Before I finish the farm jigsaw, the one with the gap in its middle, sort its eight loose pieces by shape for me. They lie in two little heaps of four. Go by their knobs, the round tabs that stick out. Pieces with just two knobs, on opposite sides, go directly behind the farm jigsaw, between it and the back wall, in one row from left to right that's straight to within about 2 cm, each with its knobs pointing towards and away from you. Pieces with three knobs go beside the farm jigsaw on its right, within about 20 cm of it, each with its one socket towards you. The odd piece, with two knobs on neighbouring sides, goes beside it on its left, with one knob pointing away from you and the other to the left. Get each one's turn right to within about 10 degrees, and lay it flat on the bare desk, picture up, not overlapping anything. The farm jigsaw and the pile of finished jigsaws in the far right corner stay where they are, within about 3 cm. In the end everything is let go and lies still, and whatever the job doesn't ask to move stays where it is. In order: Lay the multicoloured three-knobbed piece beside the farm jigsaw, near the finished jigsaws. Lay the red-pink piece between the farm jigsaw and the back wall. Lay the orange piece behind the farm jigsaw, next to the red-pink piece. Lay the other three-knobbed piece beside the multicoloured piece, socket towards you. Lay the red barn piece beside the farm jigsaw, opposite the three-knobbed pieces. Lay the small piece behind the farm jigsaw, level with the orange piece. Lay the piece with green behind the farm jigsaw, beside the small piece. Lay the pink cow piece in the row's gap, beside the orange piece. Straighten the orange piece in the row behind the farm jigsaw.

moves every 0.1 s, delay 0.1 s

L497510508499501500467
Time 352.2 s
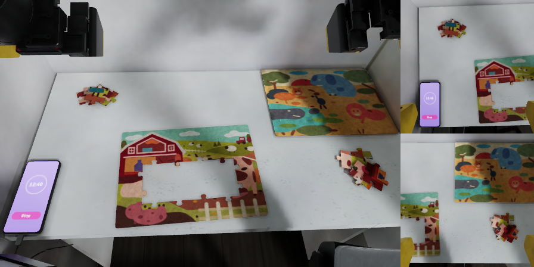C556 R562565329497587549600500507095 L453565324499587549600499503094

L493520516498502500467
L491530524497503500483
L490533530498504500500
L491533534499505500500
L495521527501505500500
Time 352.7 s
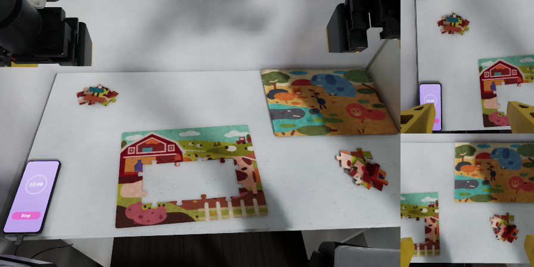C556 R562565329497587549600500507095 L450575329499590543600500502062

L494520528502505500500
L493523529502505500500
L490531532500505500500
L493525526500504501500
L493525527500505501500
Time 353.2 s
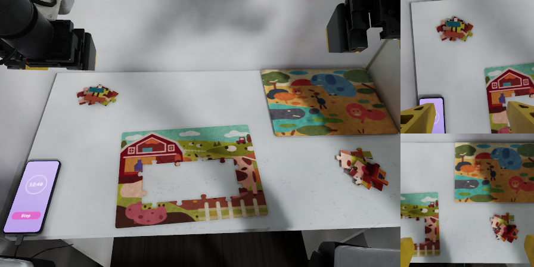C556 R562565329497587549600500507095 L446585338500591541600500499062

L492524528501505500500
L489530531500504500500
L491526524499504500500
L493527524499504500500
L492527526500505500500
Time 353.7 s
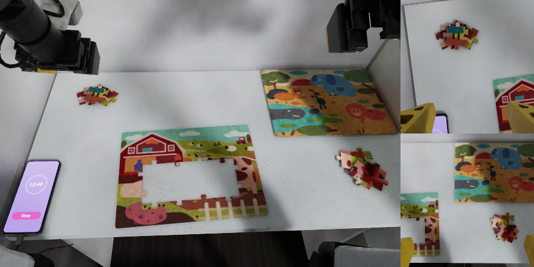C556 R562565329497587549600500507095 L443596347501592538600501496062

L489532530499505500500
L491527524499504500500
L491526524499504501500
L491524527501504501500
L489528532500505501500
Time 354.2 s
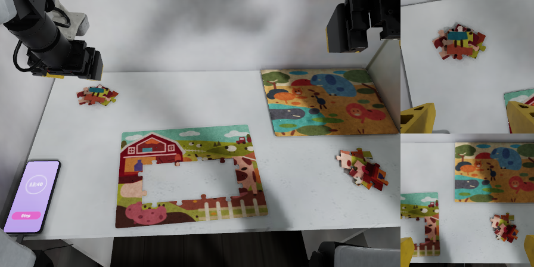C556 R562565329497587549600500507095 L440608355502594534600501492062

L490521527501504500500
L492521524502503500500
L494518521502503500500
L494520521502503500500
L494522519501503500500
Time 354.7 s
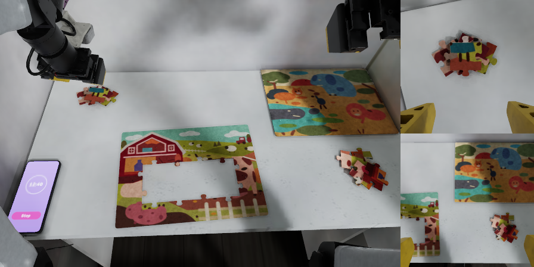C556 R562565329497587549600500507095 L437619363502595532599501489062

L495514514
L497510512
L498509510
L498512507
L498515504
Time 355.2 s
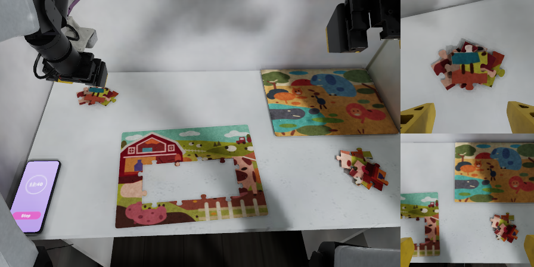C556 R562565329497587549600500507095 L436623366502594534599502487062

L498517502
L498518501
L498518500
L499516499
L499513500
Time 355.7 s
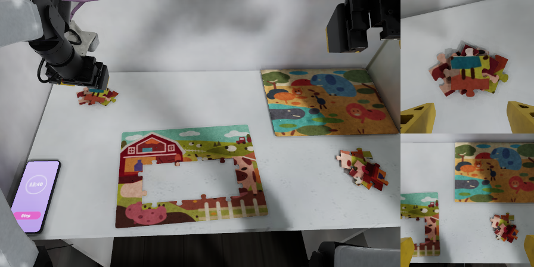C556 R562565329497587549600500507095 L436626367502594534599502487062

L499510500
L499509500
L499509499
L499509499
L499509498
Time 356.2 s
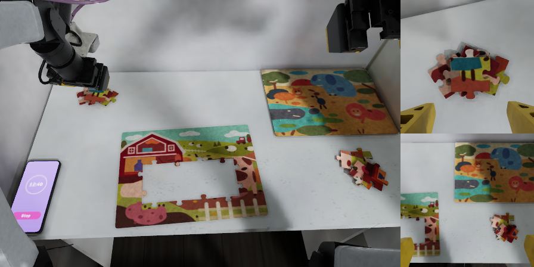C556 R562565329497587549600500507095 L436627367502594534599502487062

L499509498
L499509498
L499509498
L499509498
L499508498
L499505499
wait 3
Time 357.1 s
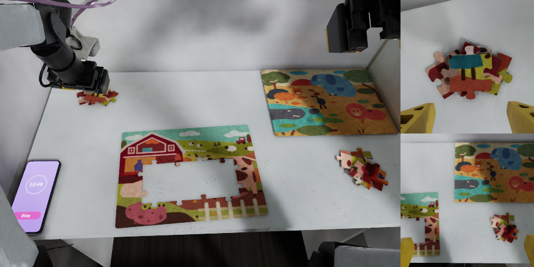C556 R562565329497587549600500507095 L436629366503594533599501487062

hold
L500507502
L500514503
L500520504
L500521503
L500515504
L500511504
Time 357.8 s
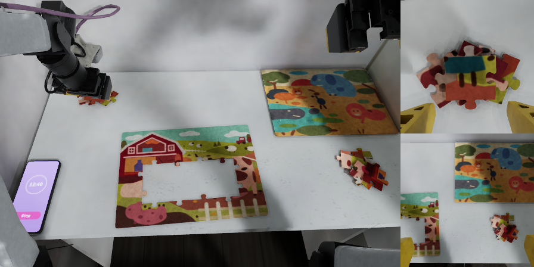C556 R562565329497587549600500507095 L436636367503595531599501487062

L500508504
L500508503
L501509502
L500509502
L500507501
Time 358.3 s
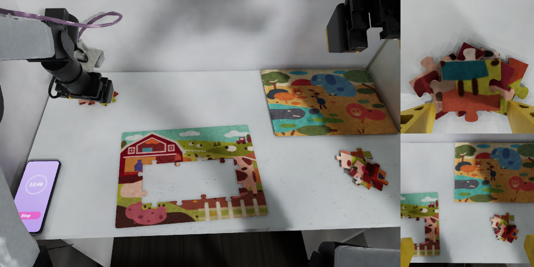C556 R562565329497587549600500507095 L436639367503594533599501487062

L501506501
L501504501
L500503501
L500502500
L501502499
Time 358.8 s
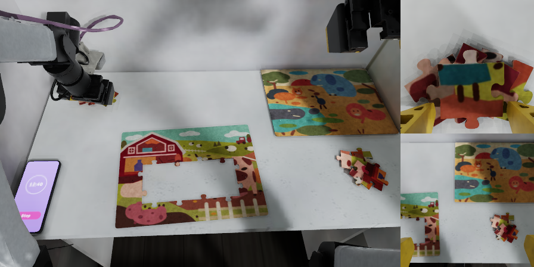C556 R562565329497587549600500507095 L436641368503594533599501487062

L501502499
L501502499
L501502499
L501502499
L501502499
L500502499
L500502499
L501502499
L500502499
L500502499
L500502499
L500501499499501500495
L500501499499501500495
L500501499499500500491
L499501499499500501491
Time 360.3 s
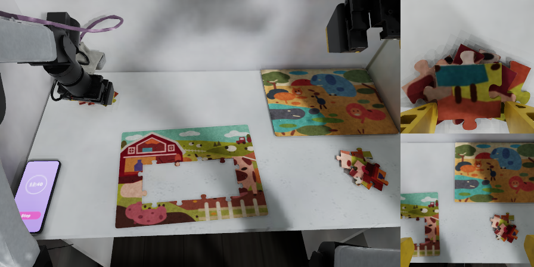C556 R562565329497587549600500507095 L437641368504594533599500486055

L499501499499500501491
L498501499499500501491
L498501499499500501492
L498501499499500501495
L498500499499500501495
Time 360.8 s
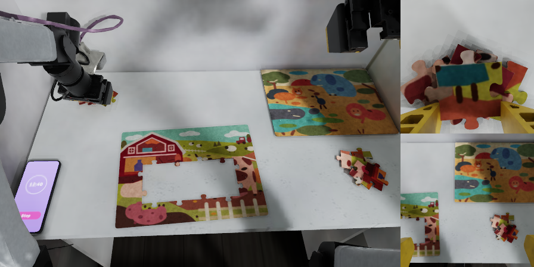C556 R562565329497587549600500507095 L437641368505594533599500486049

L498501499499500501506
L498501499
L498501499
L498501499
L498501499
L498500499
L499487499
L499474499
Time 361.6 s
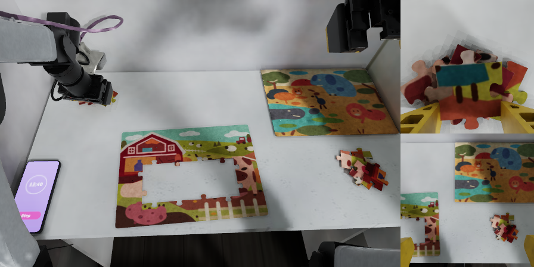C556 R562565329497587549600500507095 L437641368505594533599500485049

L505453497499504501500
L512433497501508501500
L526436492503512501500
L537445487505515500500
L547461482504517500500
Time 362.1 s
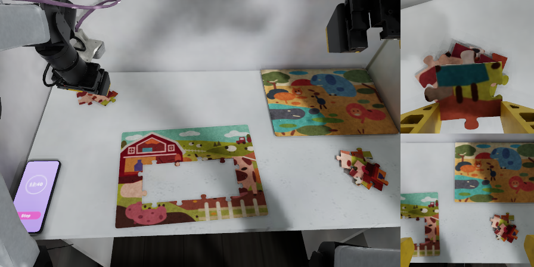C556 R562565329497587549600500507095 L439630367505595530598501479049

L536476484502513499500
L535485483501512498500
L537485483502512498500
L542483482503514498500
L537479487505512498500
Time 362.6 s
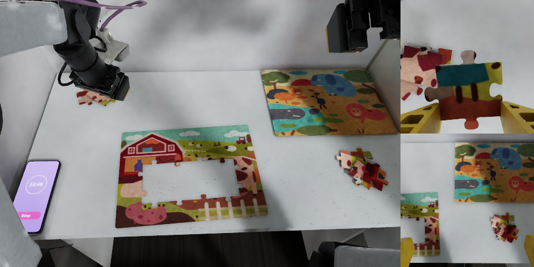C556 R562565329497587549600500507095 L453627360510596527593501463049

L538478488505512497500
L539480487505512497500
L543481485505513497500
L537482488505511497500
L538481489505512497500
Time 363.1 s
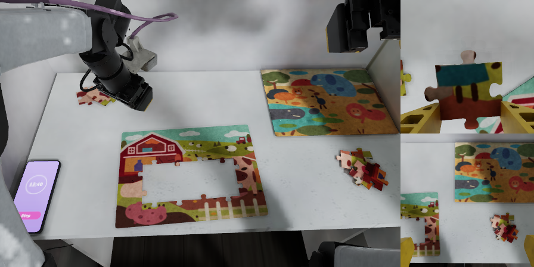C556 R562565329497587549600500507095 L468626354515596524585500448049

L539480489505512497500
L543480487505513497500
L536481489505511496500
L537480488505511496500
L538481487505512496500
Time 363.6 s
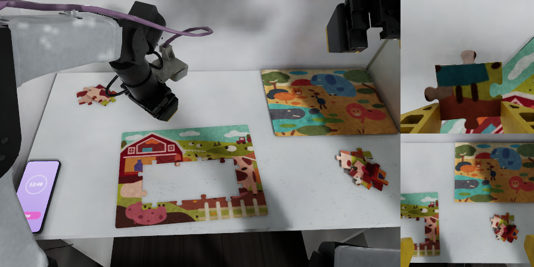C556 R562565329497587549600500507095 L483626348519596521575500434049

L543481485505514496500
L537481487505512496500
L538480488504512496500
L540481489504512495500
L545481488504513495500
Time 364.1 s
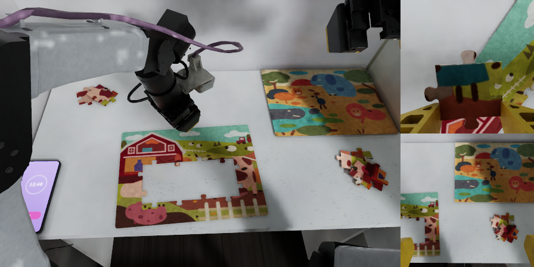C556 R562565329497587549600500507095 L495626342522596519564500423049

L539482490504511495500
L540485489502512496500
L540488488501512497500
L545489487501513497500
L537490487501511497500
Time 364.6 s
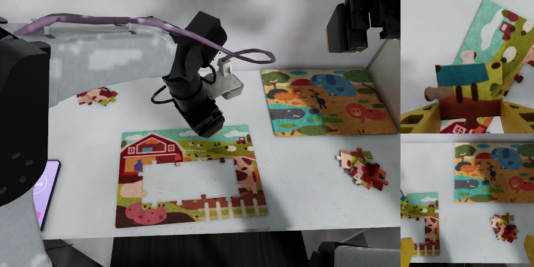C556 R562565329497587549600500507095 L510624337527595517551501414049

L538490485501512497500
L539489485500512497500
L545489485500514497500
L537489487500511497500
L537490484500512497500
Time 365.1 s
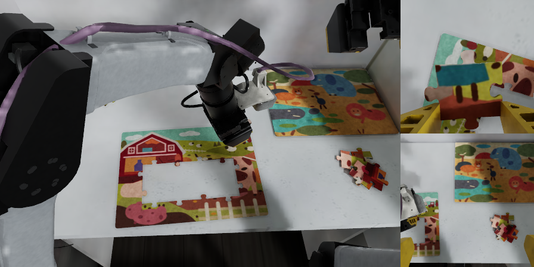C556 R562565329497587549600500507095 L523624332529595513538501408049

L537490483500512497500
L544490482500514497500
L536490485500512497500
L534500483499513497500
L531509484498514497500
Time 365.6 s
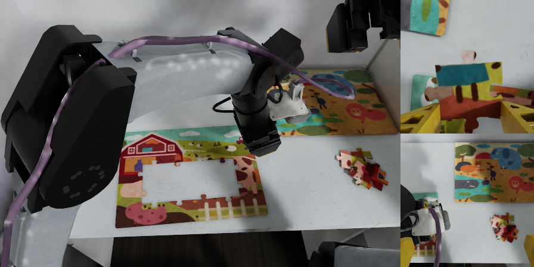C556 R562565329497587549600500507095 L537625327531595508523501403049

L533514485499514497500
L527509489499511497500
L521508491500509496500
L517505496501507494500
L514506499502506494500
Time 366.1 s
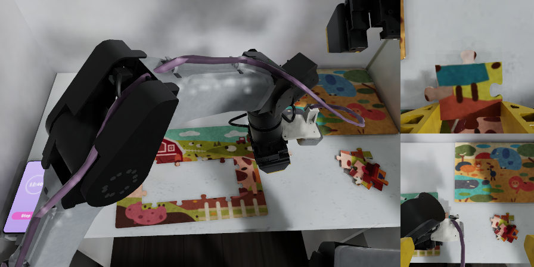C556 R562565329497587549600500507095 L543633322530595501510498401049

L512509498501506495500
L509508497500505496500
L508507496500503497500
L507504496500502496500
L507504496500502496500
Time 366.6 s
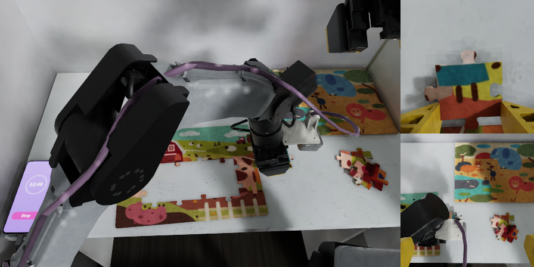C556 R562565329497587549600500507095 L545638322532595501505500400049

L506504497499501497500
L507503497499501497500
L507503496499501497500
L507502496499501497500
L506501496499501497500
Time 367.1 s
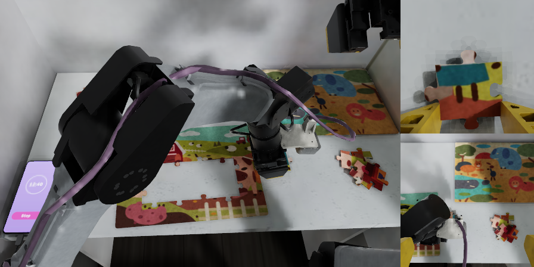C556 R562565329497587549600500507095 L545641322532595502505500400049

L506499496499501497500
L506498495499501497500
L506497495499501497500
L505497495499501497500
L505497495499501497500
